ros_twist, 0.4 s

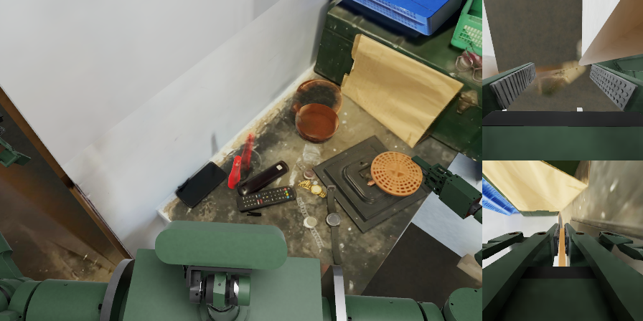R 570 -562 82, 83 51 -23, -19 -13 -97, 8. L 343 504 417, 30 -2 -95, -64 -74 -19, 85. Camera -123 -34 1145, 53 3 -85, 5 -100 0

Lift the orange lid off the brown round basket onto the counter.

right_twist: {linear: {x: 0.001, y: 0.002, z: 0.001}, angular: {x: 0.00, y: 0.00, z: 0.00}}
right_gripper: {position: 0.002}
left_twist: {linear: {x: 0.000, y: 0.000, z: 0.000}, angular: {x: 0.00, y: 0.00, z: 0.00}}
left_gripper: {position: 0.085}
